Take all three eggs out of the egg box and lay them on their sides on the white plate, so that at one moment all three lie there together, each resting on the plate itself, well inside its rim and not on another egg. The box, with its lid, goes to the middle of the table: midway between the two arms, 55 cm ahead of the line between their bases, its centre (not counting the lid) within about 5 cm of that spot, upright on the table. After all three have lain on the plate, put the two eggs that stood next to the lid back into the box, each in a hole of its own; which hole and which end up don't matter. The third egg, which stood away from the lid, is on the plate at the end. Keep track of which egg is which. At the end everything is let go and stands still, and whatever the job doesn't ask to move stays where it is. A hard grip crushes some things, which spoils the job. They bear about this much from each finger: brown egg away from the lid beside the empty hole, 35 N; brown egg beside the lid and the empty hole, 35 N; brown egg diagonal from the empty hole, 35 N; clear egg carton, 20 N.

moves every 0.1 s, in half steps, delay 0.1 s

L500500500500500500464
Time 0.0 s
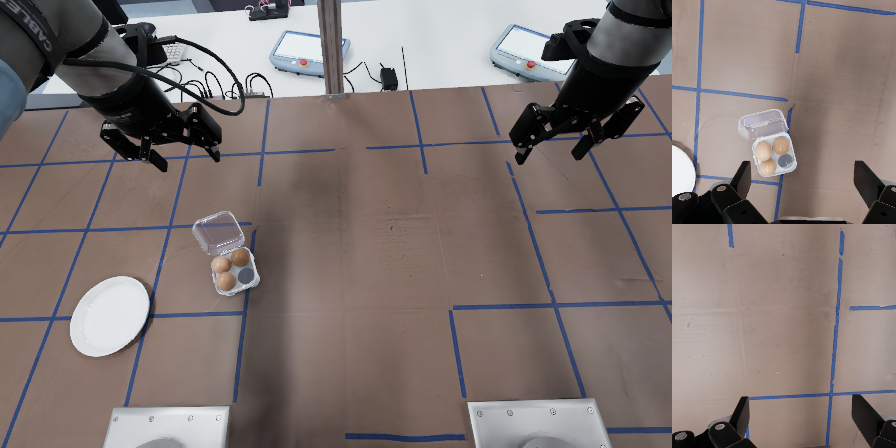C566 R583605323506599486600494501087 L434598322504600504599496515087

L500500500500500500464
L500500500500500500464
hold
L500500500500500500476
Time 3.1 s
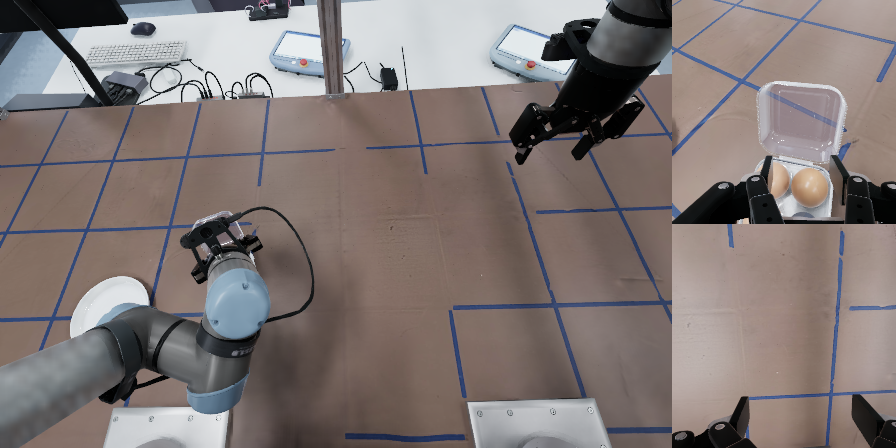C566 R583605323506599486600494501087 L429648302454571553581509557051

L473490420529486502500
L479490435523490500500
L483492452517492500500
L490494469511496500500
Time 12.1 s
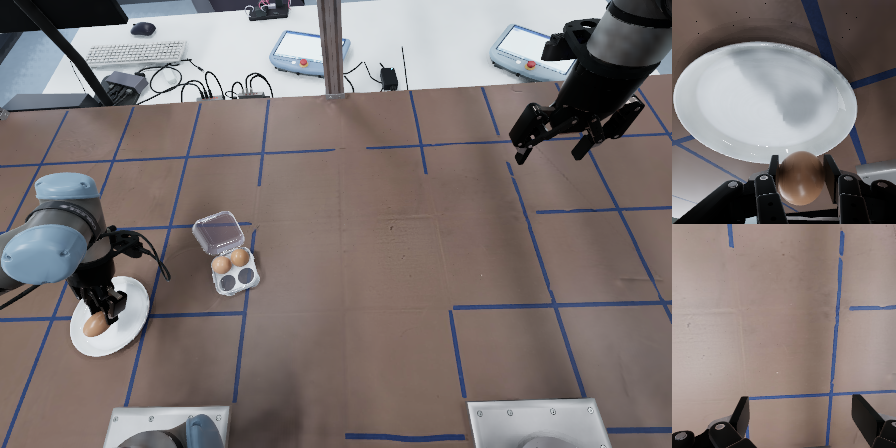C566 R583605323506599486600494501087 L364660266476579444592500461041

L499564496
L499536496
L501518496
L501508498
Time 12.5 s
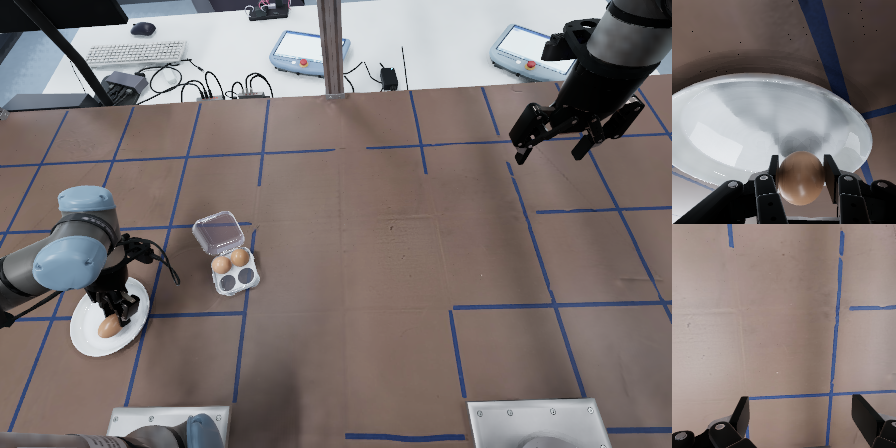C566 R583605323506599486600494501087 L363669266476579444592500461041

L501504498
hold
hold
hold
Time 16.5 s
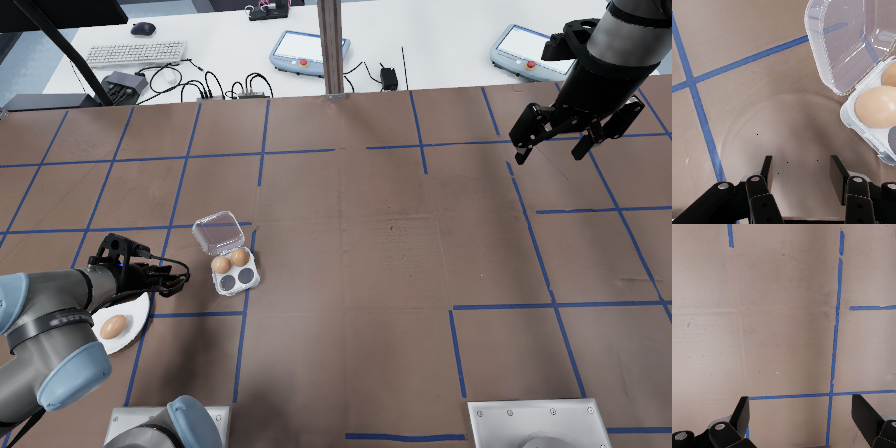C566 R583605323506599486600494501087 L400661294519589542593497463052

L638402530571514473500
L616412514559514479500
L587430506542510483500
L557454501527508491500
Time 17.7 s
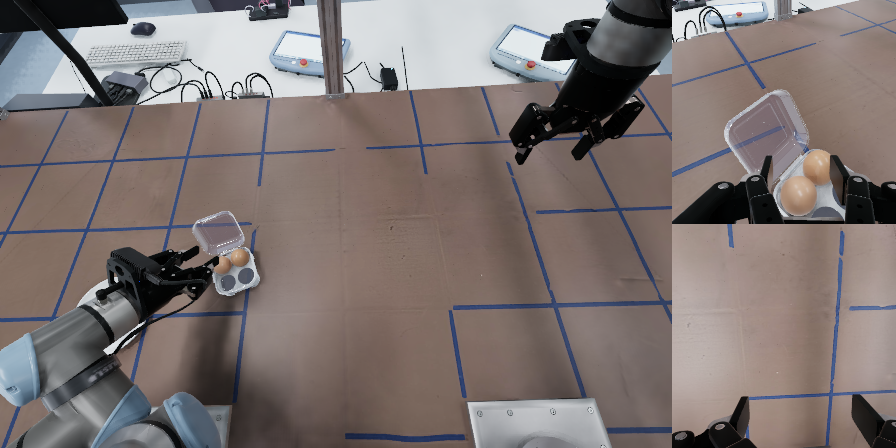C566 R583605323506599486600494501087 L422645299536561570589500454052

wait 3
L500504500
L497514503
L496528505
L494544506
L496558505
L499568504
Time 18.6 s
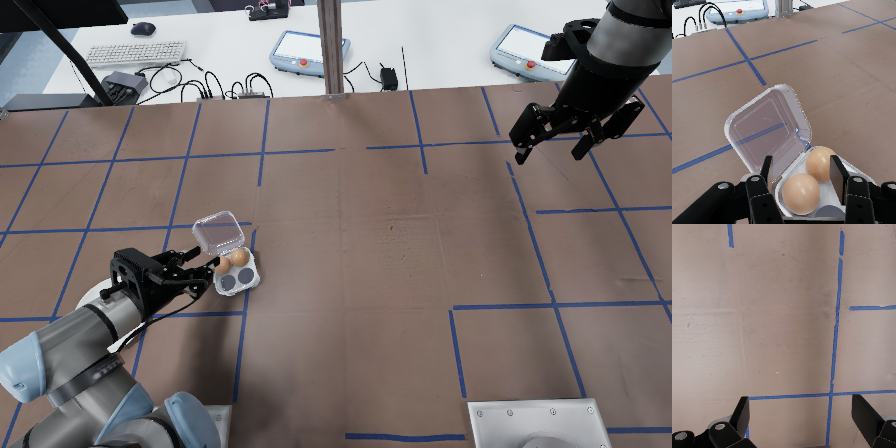C566 R583605323506599486600494501087 L422647299536561570589500455052

L503572499
L506570496500498500500
L507560492
L507546492
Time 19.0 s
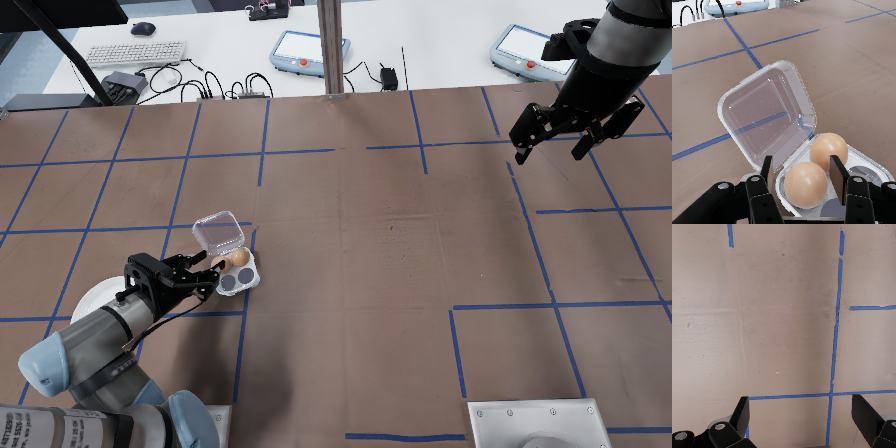C566 R583605323506599486600494501087 L421657300536561571589500455052

L506530494
L506516496
L503508497
L503504497
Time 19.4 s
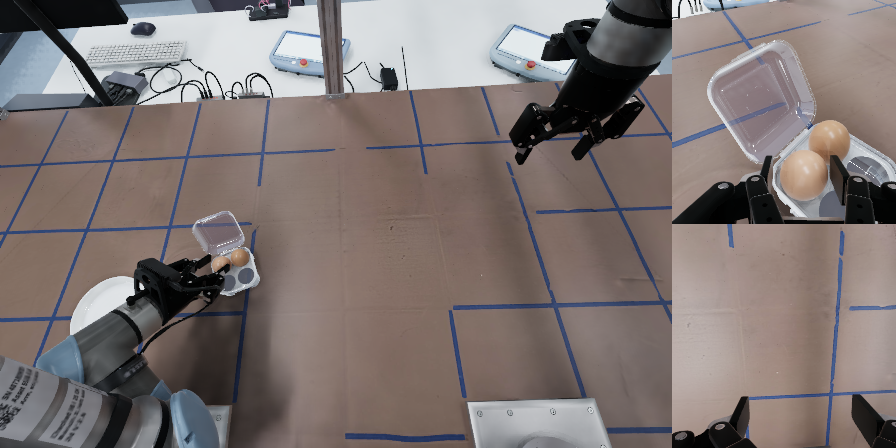C566 R583605323506599486600494501087 L422661299535561571590500456052

L503502497
hold
hold
hold
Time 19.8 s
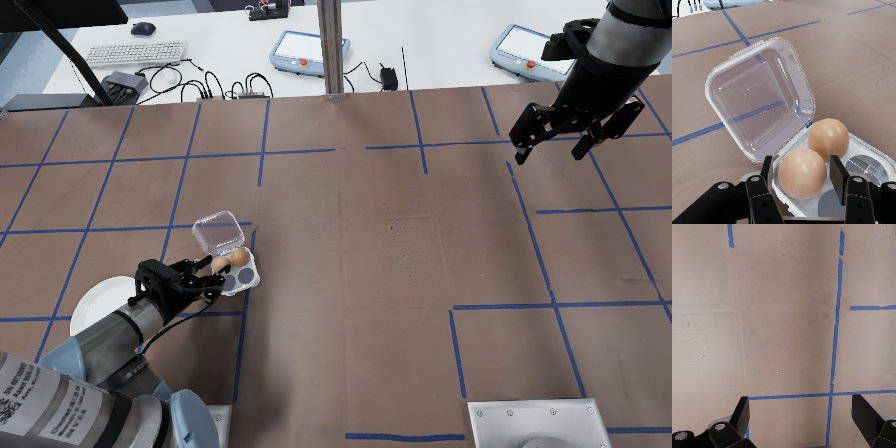C566 R583605323506599486600494501087 L422661299535561571590500456052

hold
hold
L500498500500500500481
L499498502500500500481
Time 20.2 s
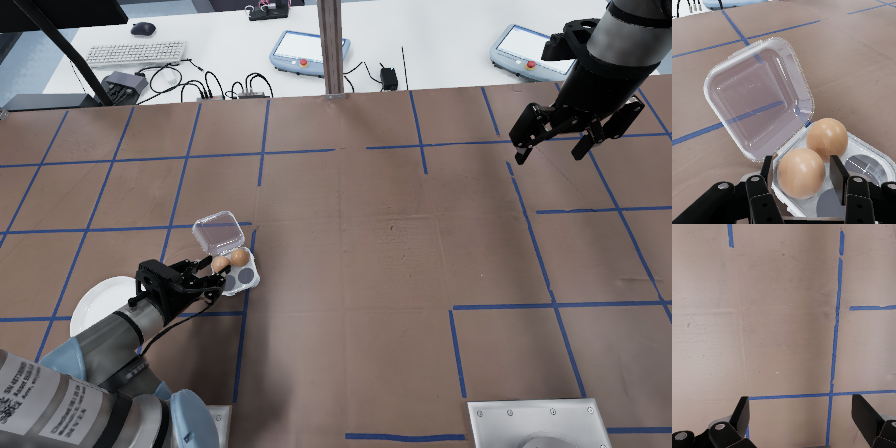C566 R583605323506599486600494501087 L422661299535561571590500455052

L499498502500500500481
hold
L499500502500500500491
L499500502500500500491
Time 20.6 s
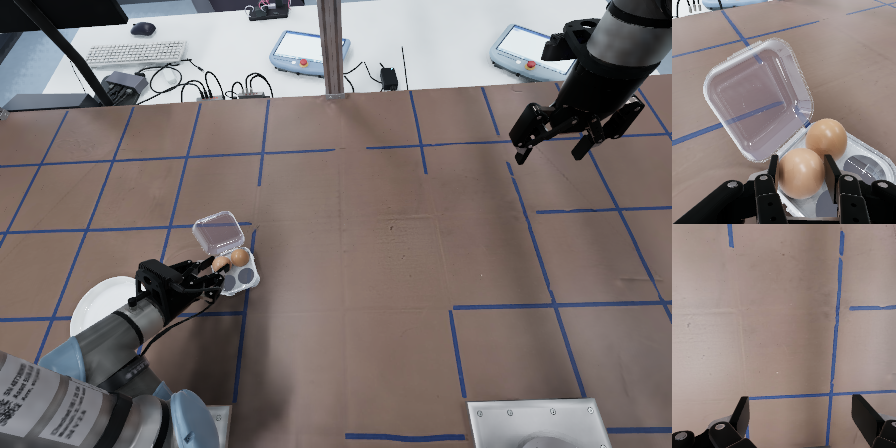C566 R583605323506599486600494501087 L422661299535561571589500455041

L499490502500500500491
L500480500
L500472500
L500466500
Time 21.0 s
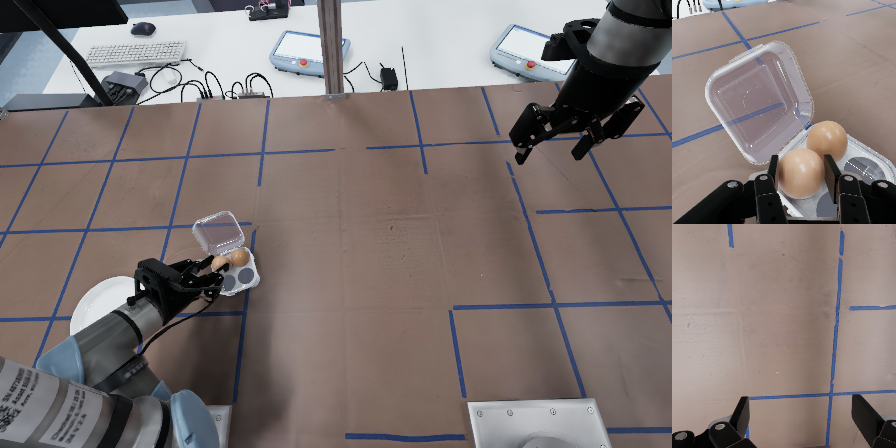C566 R583605323506599486600494501087 L422660299536561571589500455041

L501462498
L501460498
L501460498
L498460499
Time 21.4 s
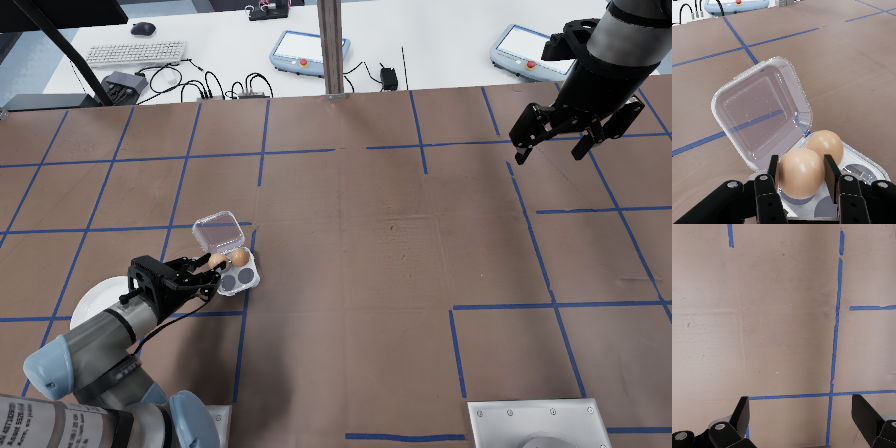C566 R583605323506599486600494501087 L422656299536561571589500455041

L498460499
L498460499
L498468499
L500478500
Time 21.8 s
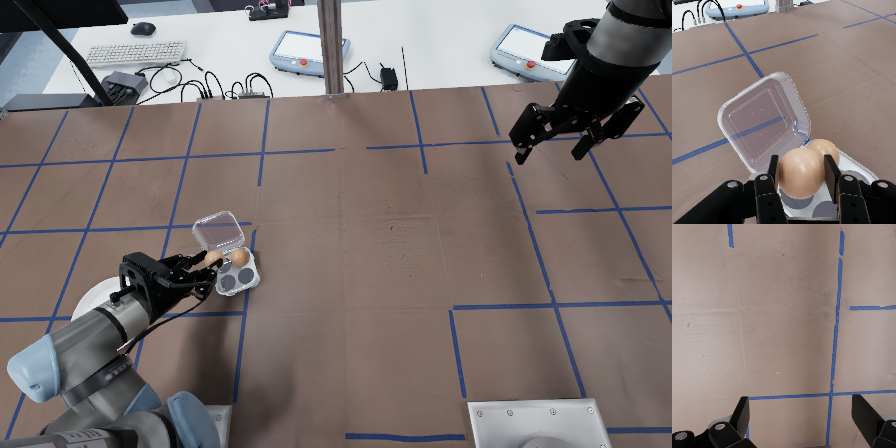C566 R583605323506599486600494501087 L422651299536561571589500455041

L500488500
L500494500
hold
hold
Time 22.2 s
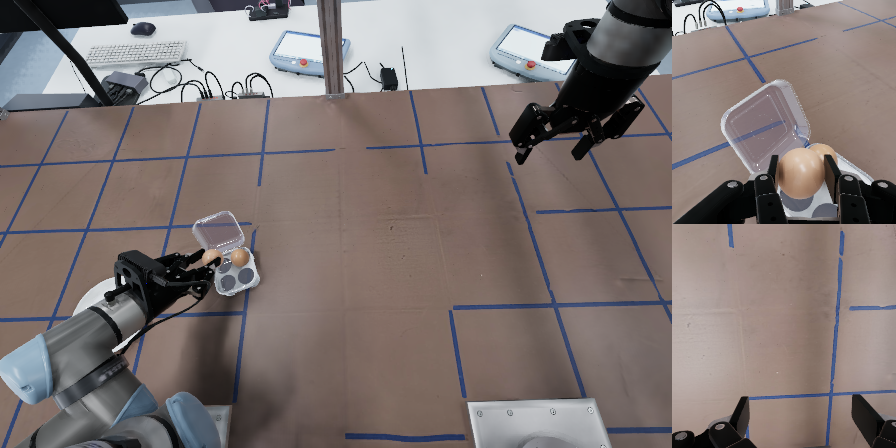C566 R583605323506599486600494501087 L422649299535561571589500455041

hold
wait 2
L497502501497500501490
L496506505493500502490
L493508508486500503490
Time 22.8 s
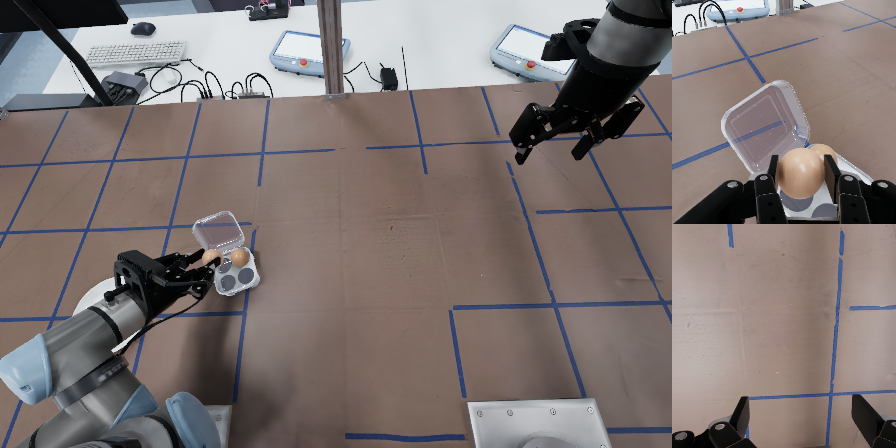C566 R583605323506599486600494501087 L422649299535561570589500455041

L491508514478500507490
L490502516471500511490
L492492516466500513490
L495478513460500516490
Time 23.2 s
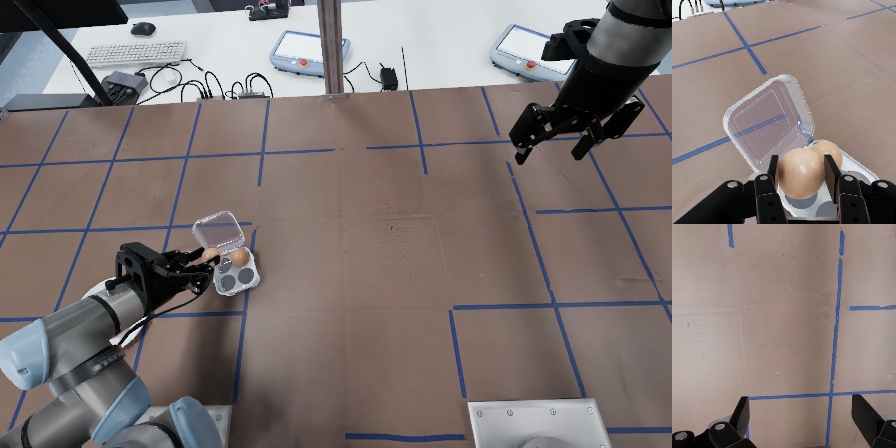C566 R583605323506599486600494501087 L421650300534568565590498455041

L500462506460498517490
L505448498461498520490
L510440491467498520490
L511440487472500518490
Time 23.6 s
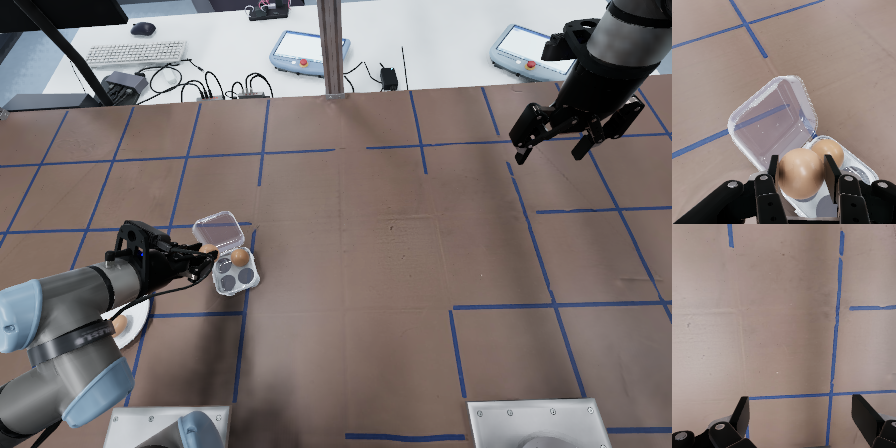C566 R583605323506599486600494501087 L421647301529580553590497456041

L509450486480500514490
L506466489488500510490
L505480493492500505490
L501488496
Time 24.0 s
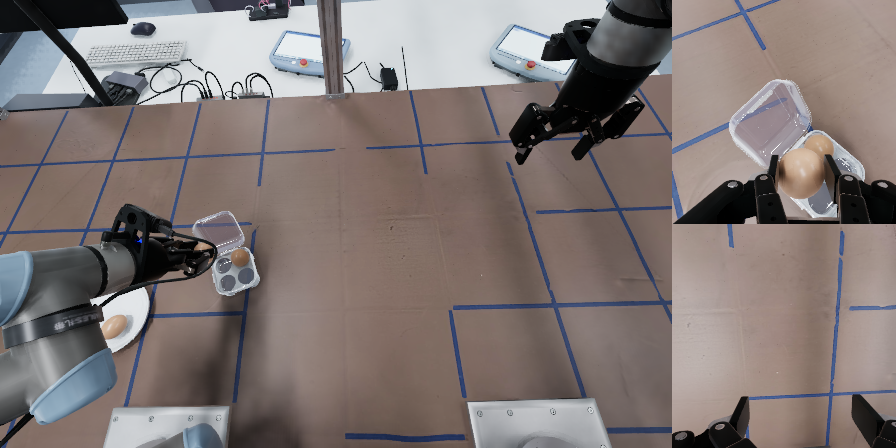C566 R583605323506599486600494501087 L422641300523586546590498457041

L501494498
hold
hold
L492504499497498501490
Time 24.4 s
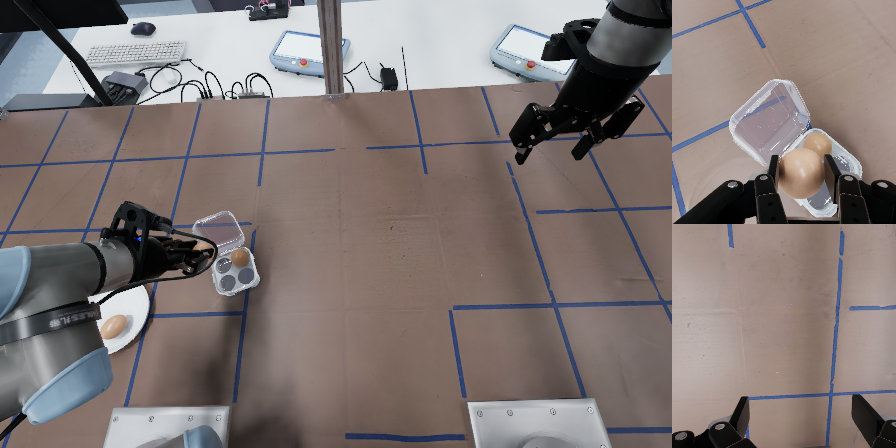C566 R583605323506599486600494501087 L422640299522587544590499457041

L469518497489496507490
L434536493476492513490
L392558487460486522490
L350574474445484529490
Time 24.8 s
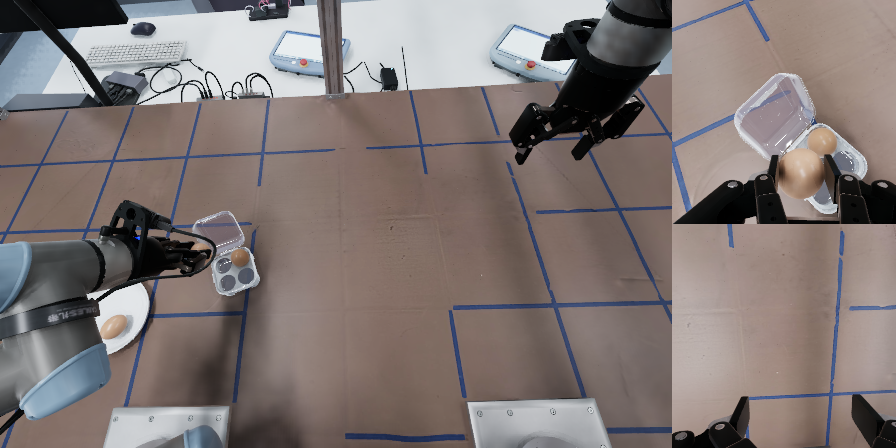C566 R583605323506599486600494501087 L419641299520589540591499458041

L316584455430482534490
L290584435418484539490
L273576416407486541490
L265562403402492541490
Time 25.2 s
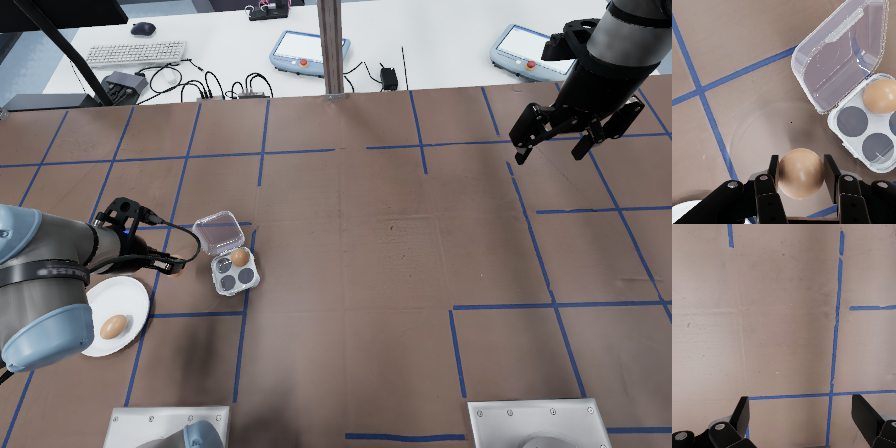C566 R583605323506599486600494501087 L399651295504599516594501465041

L268544395398498540490
L279526395402502537490
L295510401408508533490
L320498414417510525490
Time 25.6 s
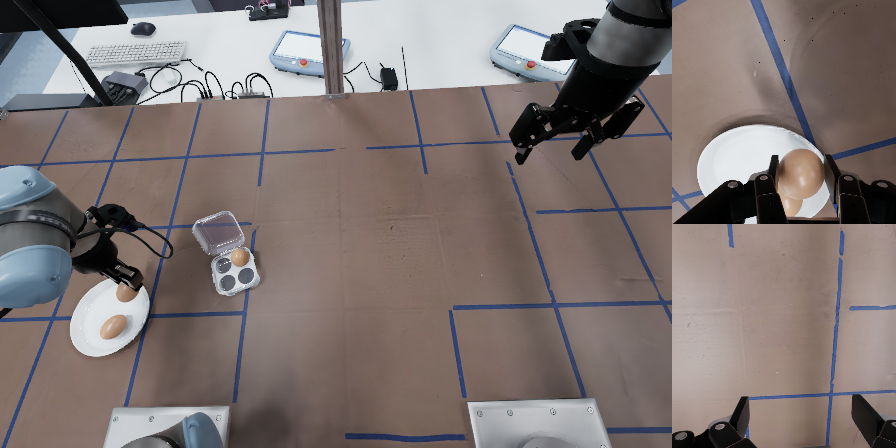C566 R583605323506599486600494501087 L371657283488596475594503466041

L350492431431510520490
L390490452448508513490
L429494468468506507490
L457496483482504504490
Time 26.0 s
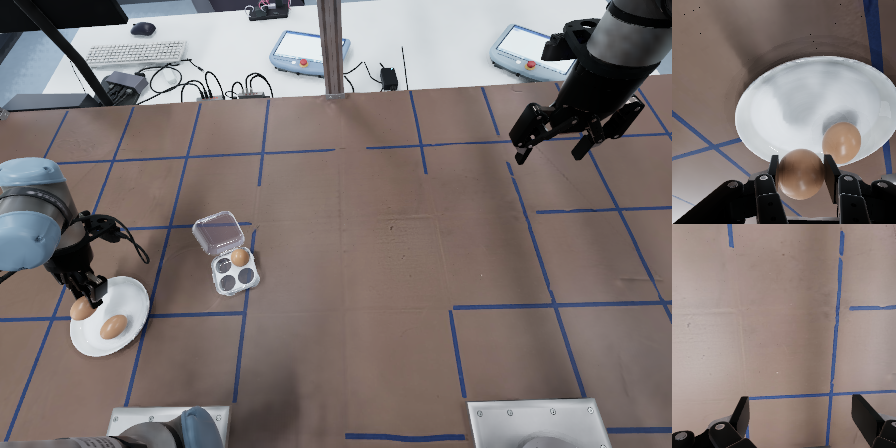C566 R583605323506599486600494501087 L352656274477583448592501462041

L478500490491502501490
L489502494
L495502496
L497504497
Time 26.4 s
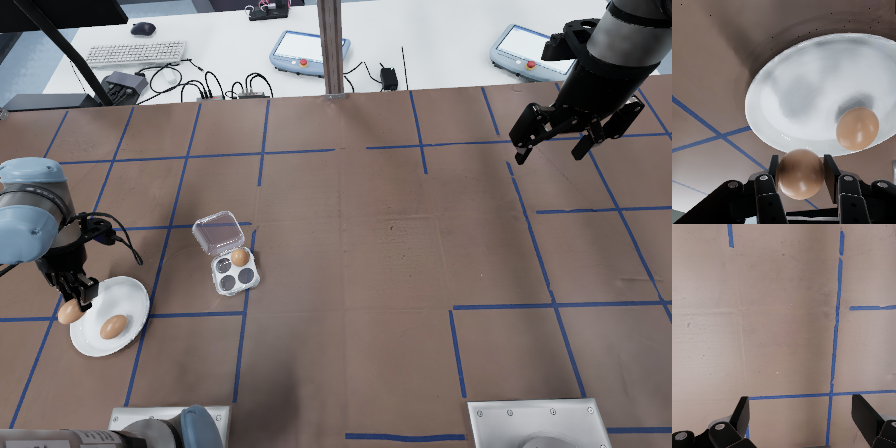C566 R583605323506599486600494501087 L348656273476579444592500461041

L499504497
hold
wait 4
L499526502
L499574504
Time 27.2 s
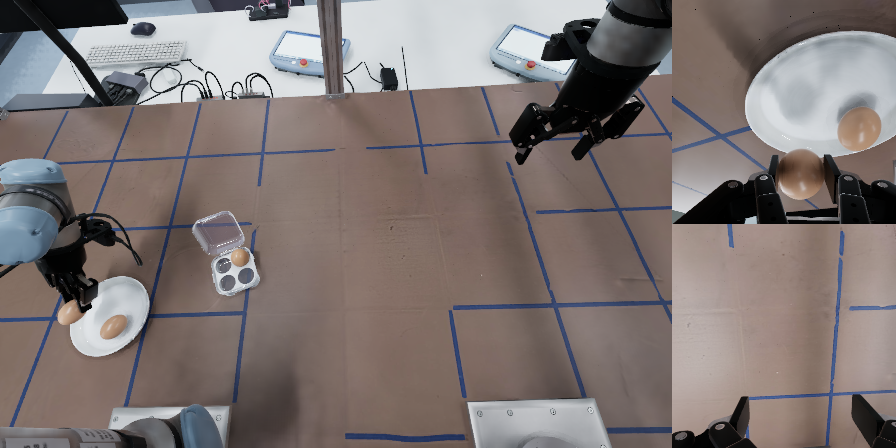C566 R583605323506599486600494501087 L348656272476579444592500461041

L499598504
L499586502
L500562500
L500536500
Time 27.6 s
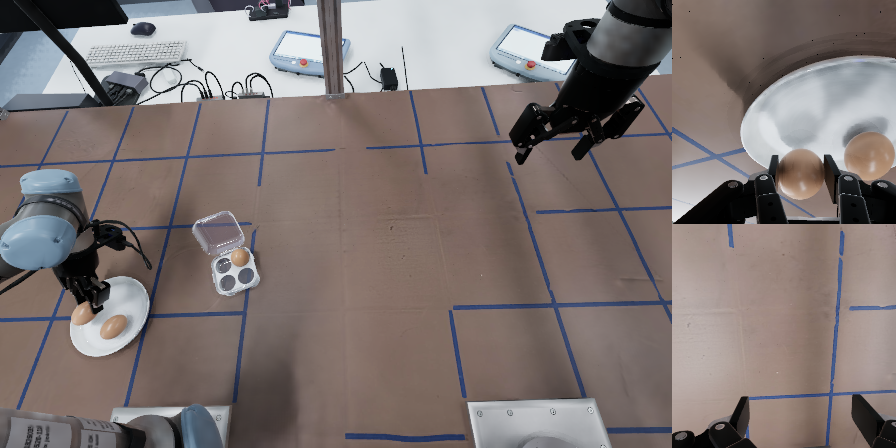C566 R583605323506599486600494501087 L348665272476579444592500461041

L500518500
L500508500
hold
hold
